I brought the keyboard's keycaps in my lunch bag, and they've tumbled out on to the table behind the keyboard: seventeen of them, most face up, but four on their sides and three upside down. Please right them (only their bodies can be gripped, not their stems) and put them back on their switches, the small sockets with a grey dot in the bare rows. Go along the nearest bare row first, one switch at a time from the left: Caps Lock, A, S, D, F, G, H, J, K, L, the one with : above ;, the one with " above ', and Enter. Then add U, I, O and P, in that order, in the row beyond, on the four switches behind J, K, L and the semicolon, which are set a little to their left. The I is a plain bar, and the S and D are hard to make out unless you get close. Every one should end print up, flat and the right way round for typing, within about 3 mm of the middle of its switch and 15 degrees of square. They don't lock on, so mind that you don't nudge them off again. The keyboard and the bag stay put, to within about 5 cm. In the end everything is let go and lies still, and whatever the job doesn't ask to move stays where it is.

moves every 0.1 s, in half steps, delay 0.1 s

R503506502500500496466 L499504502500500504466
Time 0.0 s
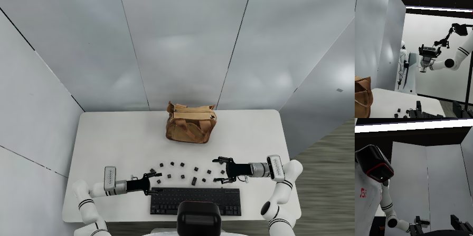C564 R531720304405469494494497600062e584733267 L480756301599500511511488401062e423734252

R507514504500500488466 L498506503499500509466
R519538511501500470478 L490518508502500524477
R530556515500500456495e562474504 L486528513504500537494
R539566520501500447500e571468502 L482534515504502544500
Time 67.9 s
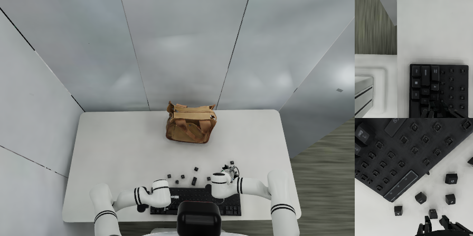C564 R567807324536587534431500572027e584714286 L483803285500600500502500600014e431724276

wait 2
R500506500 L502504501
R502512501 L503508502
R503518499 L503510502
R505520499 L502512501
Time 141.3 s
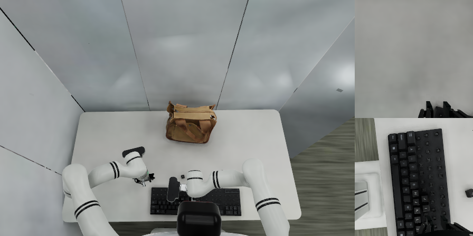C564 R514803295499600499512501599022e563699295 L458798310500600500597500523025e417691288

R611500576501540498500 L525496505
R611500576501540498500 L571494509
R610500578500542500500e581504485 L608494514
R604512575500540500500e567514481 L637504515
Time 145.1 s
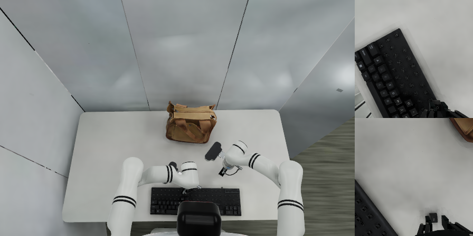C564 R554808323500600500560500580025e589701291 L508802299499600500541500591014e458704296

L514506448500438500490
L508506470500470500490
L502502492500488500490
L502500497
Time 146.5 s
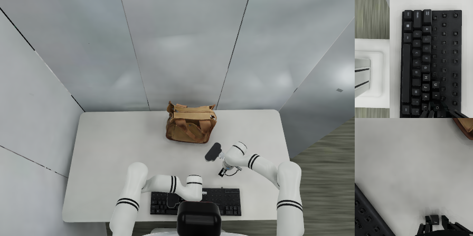C564 R554811323499600500560500580025e589703291 L512806289500600500502500600014e461709293

R504502498500498500481 Le502490504
R504502498500500500489
R503502499501500498493 L500498504
R504500500499500497493
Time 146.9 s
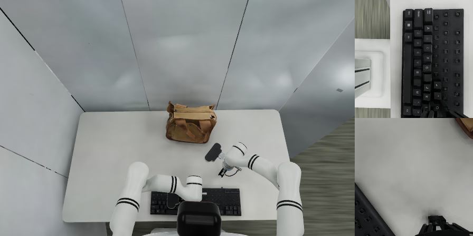C564 R554811323499600500560500580014e589703291 L512806289500600499503501600014e461709293

R504500500498498499493
hold
hold
hold
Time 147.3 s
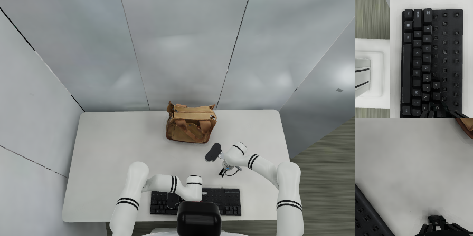C564 R555811323500600500559500580014e588703291 L512806289500600499502501600014e461708293

hold
R494488494500510500490 L500500500501500498514
R489476491500518500490 L500500500501500498505
R475458483501546498490 L498490499
R462444473503574499490 L500476500
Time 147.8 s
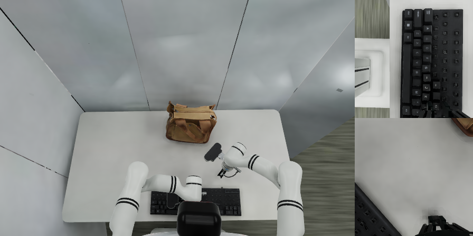C564 R553808320500600499570501571014e589702291 L512806289500600500502500600021e461708294

R450462466502582501490 L488456505
R455486467501588498490 L475444511
R448496458500588500490 L441464526502500501507
R443498455502586501490e478532494 L416486537502500501507
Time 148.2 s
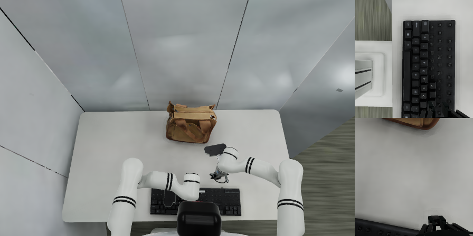C564 R544802313500600500599500513014e588700292 L508797290501600500503500600020e456704296

R446500457500586500490e475538492 L397500542499498502505
R445502452499588502490 L397500542
R444500453499588502490 L399504538
R445500452500588500490 L404506534
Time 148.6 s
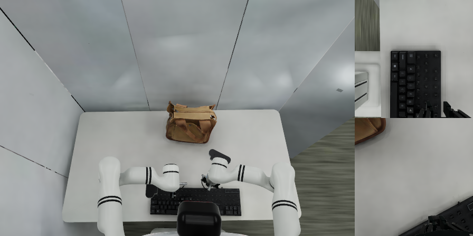C564 R533802304500600500585500447014e582707291 L489797299500600500504500600025e439700296

R445502452500588500490 L434506522
R442500452499586502490 L461506512
R447504455499584502490 L489504503
R450506455499580502490 L493502500
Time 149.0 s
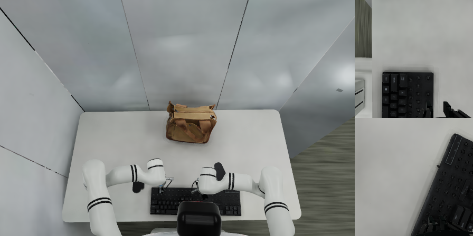C564 R523802295500600500532500405014e575713288 L477798303500600500503500600025e429698293

R464506467499552502490
R477506480499524502490
R491504492500510500490
R495500497
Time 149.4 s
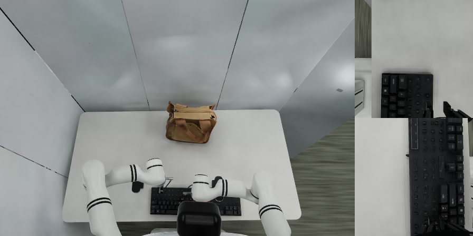C564 R517803290500600500499500400014e570718285 L477798303500600500502500600025e428698293

hold
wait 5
R500504500
R500510500
R498514499
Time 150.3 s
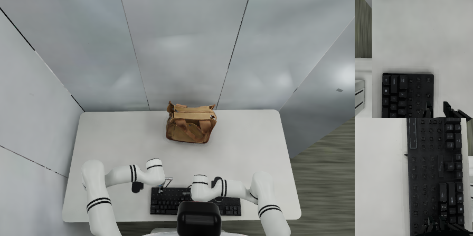C564 R516803290500600500498500400014e569718285 L477798303500600499503501600025e428698293

R499514497
R500512496e499486509
R500510496e499484513
R500504504500500500505
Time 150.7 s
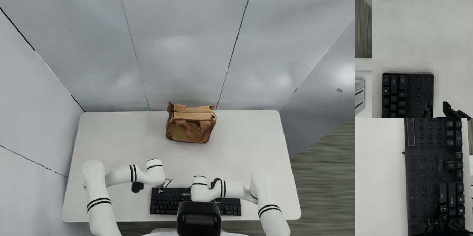C564 R516806289500600500498500400014e569718285 L477798303500600499503501600025e428698293

hold
hold
hold
hold
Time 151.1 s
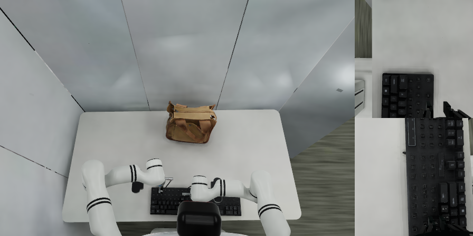C564 R516806289500600500498500400014e568717286 L477798303500600500503500600025e428698293

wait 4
R500500500500500500514 L493498500
R500500500500500500505 L487496499
R500488500 L462494501
R500476500 L442494501
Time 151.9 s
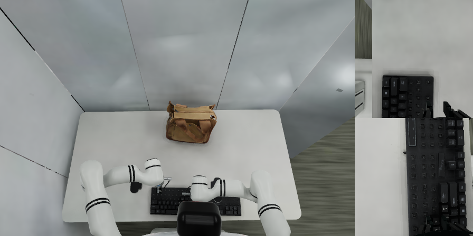C564 R516806289500600499498499400021e568716287 L474797303500600500503500600025e425697292

R488446500e490462524 L429498503
R478422501e478450529 L432504502
R445434507503500499507 L452506502
R423462506503500499507 L472504500
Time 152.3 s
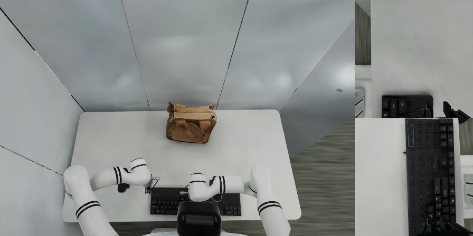C564 R512795289500600500497500400020e564710290 L462797303500600500503500600025e416694287

R406486494500498500505 L491502499
R409500493 L497502498
R435504492e436474490
R461504491e464474498
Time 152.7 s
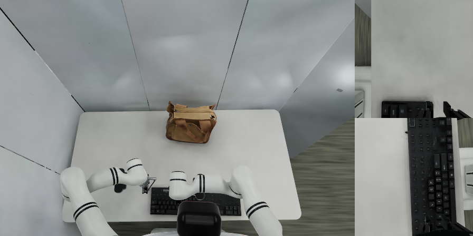C564 R496792290501600500497500400025e549706289 L459798303500600500503500600025e414694286

R486502501
R495500501
hold
hold
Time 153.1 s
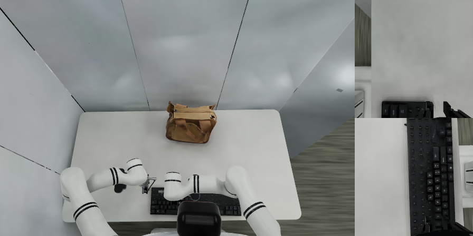C564 R493793290500600500498500400025e545703288 L459798303500600500503500600025e414694285

hold
hold
hold
hold
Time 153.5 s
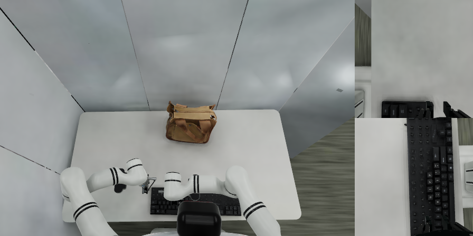C564 R493793290500600500498500400025e545703288 L459798303500600500503500600025e414694285

hold
hold
hold
hold
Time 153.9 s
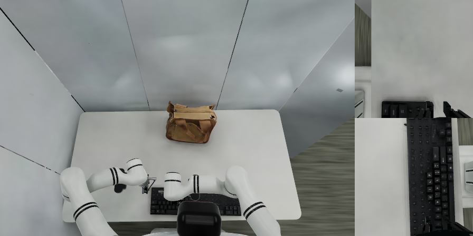C564 R493793290500600500498500400025e545703288 L459798303500600500503500600025e414694285

hold
hold
hold
hold
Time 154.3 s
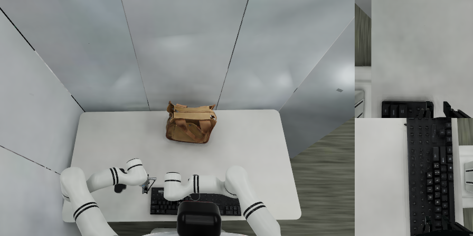C564 R493793290500600500498500400025e545703288 L459798303500600500503500600025e414694285

done
